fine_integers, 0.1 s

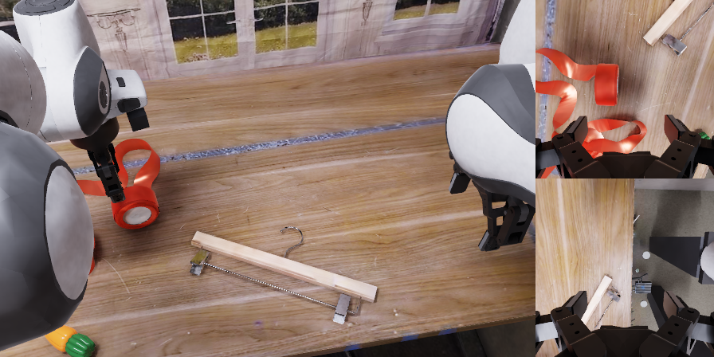R 320 -253 305, -3 0 -100, -100 0 3, 85. L 575 230 184, 0 -1 -100, -98 -21 0, 85. Camera -16 77 860, 62 -12 -78, -18 -98 0
31952,-25346,30535,22057,-22119,-289,8495,57527,22969,18374,24356,-19720,193,8489

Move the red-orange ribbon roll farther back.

31951,-25346,30534,22057,-22118,-290,8495,59244,22722,17238,24489,-19650,25,8488
